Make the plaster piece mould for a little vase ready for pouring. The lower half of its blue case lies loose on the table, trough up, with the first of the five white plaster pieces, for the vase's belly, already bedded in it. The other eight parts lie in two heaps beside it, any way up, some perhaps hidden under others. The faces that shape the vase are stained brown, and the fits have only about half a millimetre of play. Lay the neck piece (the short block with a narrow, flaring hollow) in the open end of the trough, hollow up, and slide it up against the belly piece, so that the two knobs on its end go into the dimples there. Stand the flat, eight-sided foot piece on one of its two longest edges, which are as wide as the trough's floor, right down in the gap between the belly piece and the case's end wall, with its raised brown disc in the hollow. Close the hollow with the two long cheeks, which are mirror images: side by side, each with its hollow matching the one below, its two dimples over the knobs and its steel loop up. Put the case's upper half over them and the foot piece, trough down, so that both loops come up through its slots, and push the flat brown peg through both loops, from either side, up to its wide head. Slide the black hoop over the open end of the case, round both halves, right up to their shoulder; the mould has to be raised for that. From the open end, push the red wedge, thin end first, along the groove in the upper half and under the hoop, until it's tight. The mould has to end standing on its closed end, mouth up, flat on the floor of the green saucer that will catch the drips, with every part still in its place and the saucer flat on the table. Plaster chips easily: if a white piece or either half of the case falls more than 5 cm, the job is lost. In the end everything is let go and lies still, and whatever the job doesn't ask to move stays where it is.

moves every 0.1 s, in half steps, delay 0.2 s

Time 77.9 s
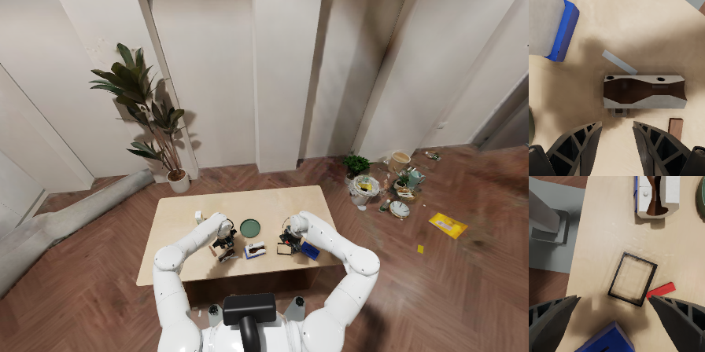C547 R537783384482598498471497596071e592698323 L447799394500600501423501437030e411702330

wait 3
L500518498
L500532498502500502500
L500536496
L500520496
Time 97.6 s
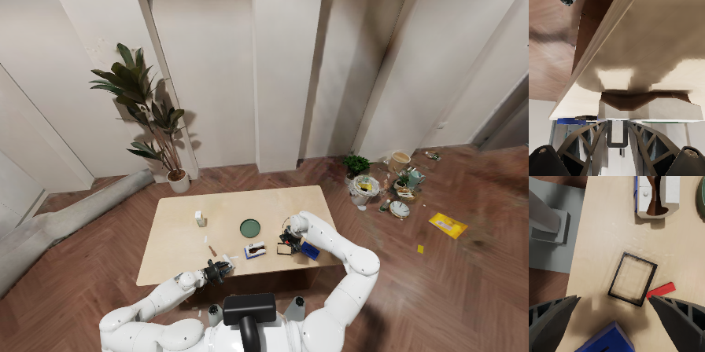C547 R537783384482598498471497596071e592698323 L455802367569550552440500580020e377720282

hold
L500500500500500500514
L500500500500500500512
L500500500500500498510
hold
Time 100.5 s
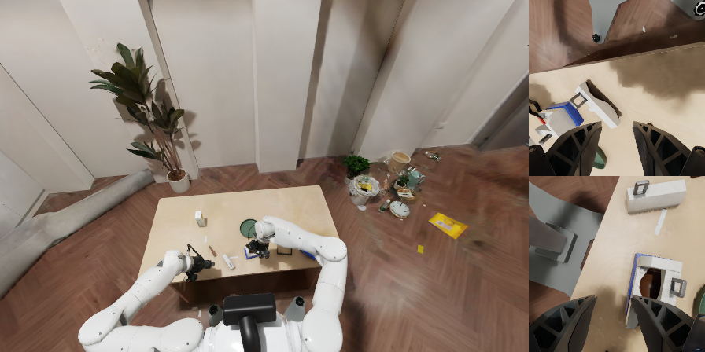C547 R491787374480598490452499588035e566704339 L430791365546584528411543516030e373707278

R425506484498490502500 L481486511486482503500
R425506484498490504500 L481488511486482505500
R425506484498490504500 L481488511486482505500
R427508484498492502500 L483486513486482505500
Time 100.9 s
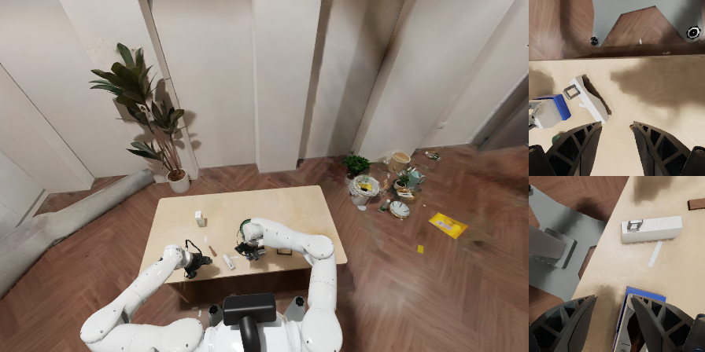C547 R477788372480597488447499585035e555706342 L427789366540589523409541498030e374708280

R425506484498492502500 L481486511486480505500
R429506482498492502500 L483488511488482505500
R437504484498492502500 L483490509490484505500
R453504487498494502500 L489492509492488504500
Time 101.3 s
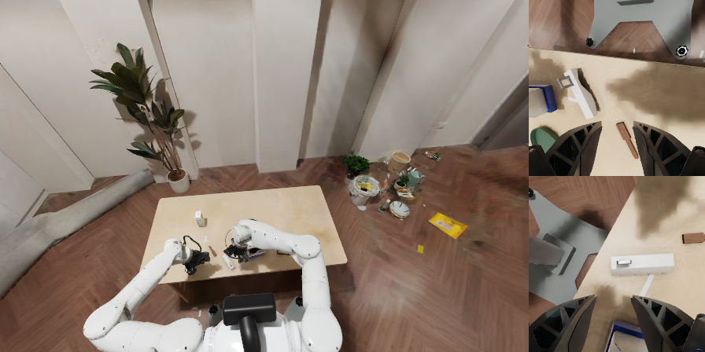C547 R463789369479597486443499582035e544708343 L423787367534592517409537481030e374708283

R476502495 L483490509488482505500
R492500498 L475488511481474509500
R498500498 L483490511490482507500
L487490511492484506500
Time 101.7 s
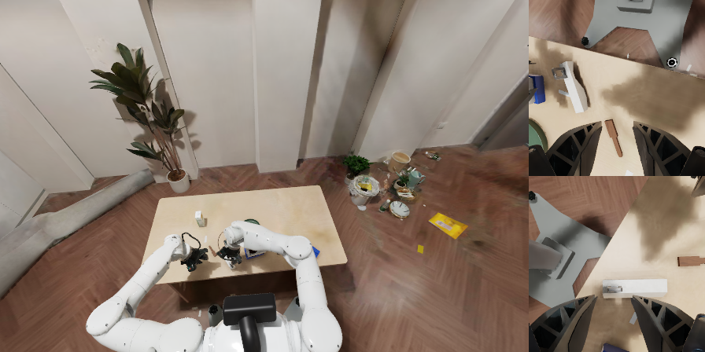C547 R457790368479597485441499580035e538709342 L420786368527596511412529464030e375708287

L484492505488482507500
L483488509490482507500
L490492507496490504500
L490494505496490504500
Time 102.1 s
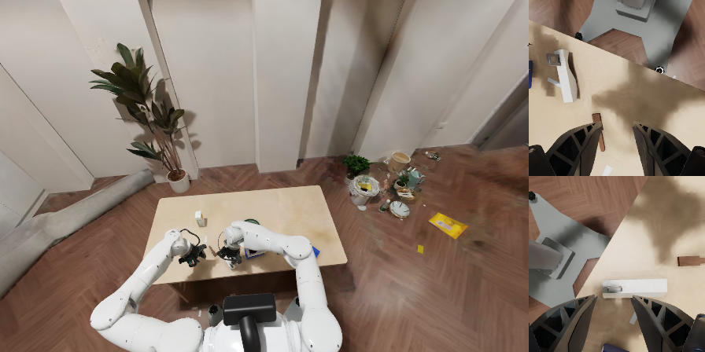C547 R457790368479597485441499580035e538709342 L417784369522597507415522452030e377708290

L488494505492484506500
L488490507492482506500
L488490507492484506500
L492494506496492504500
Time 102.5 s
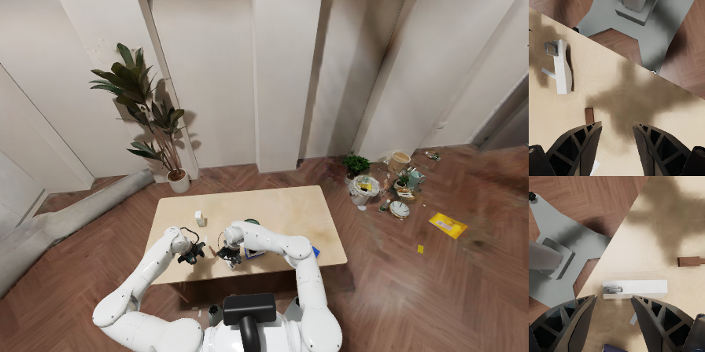C547 R457790368479596485441500580035e538709342 L415784369518598504419517444030e377708292

L498498504
hold
hold
hold
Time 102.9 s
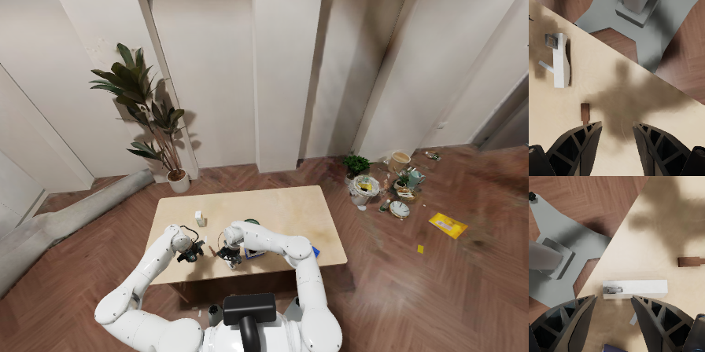C547 R457790368479596485441500580035e538710342 L414783370517599502421515440030e378708293

hold
R498518500
R496532500
R496538500
R500524500
R500518498
R500520500
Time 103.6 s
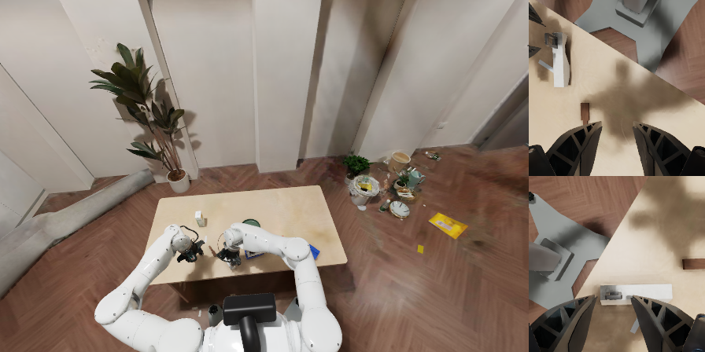C547 R456795367478596484441500580035e536712342 L414783370517599502421515440030e378708293

R500522500
R500518500
R500512502
R500514502
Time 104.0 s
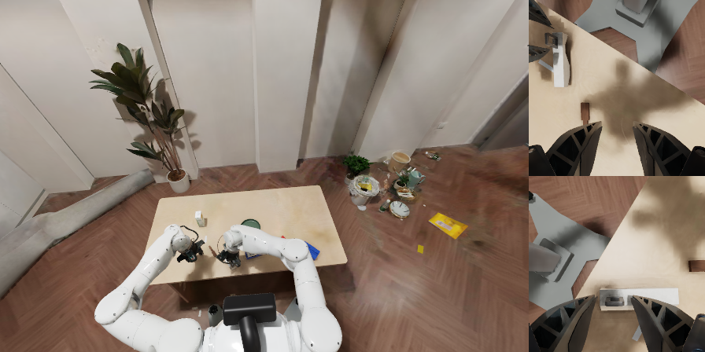C547 R455798366478596484441500580035e535713341 L414783370517599502421515440030e378708293

R500516502
R502516500
R502510500
R502506502
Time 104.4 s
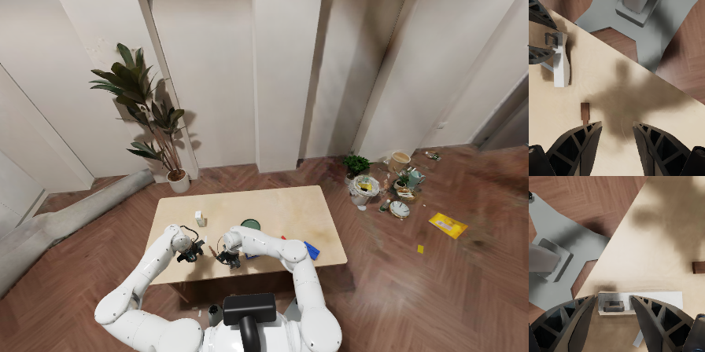C547 R454800366478596484441500580035e534715341 L414783370517599502421515440030e378708293

R502502504
R504502504
R504502504
R504502504
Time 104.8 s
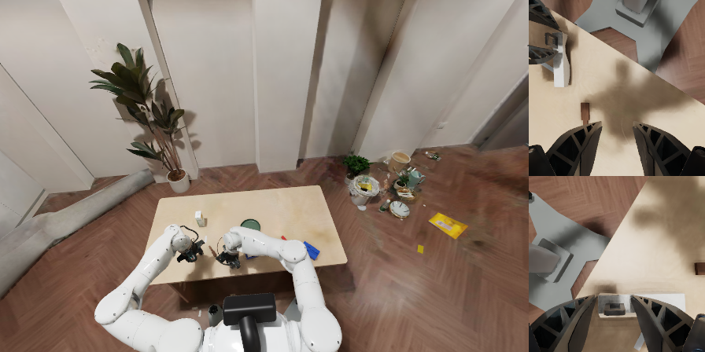C547 R455801366479596484440500580035e534715341 L414783370517599502421515440030e378708293

R504502504
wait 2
R500500500500500500466
R500500500500500500466
R500500500500500500480
R500500500500500500482
R500500500500500500482
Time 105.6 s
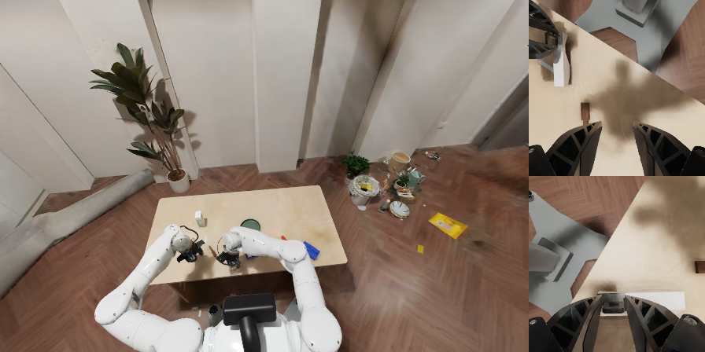C547 R455801366479596485441500580020e535714341 L414783370517599502421515440030e378708293

R500500500500500500482
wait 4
R506478502500510498490
R512458507500518496490
R513450511500528496490
R517456511500534494490
R519458511500538494490
R517458511500538494490
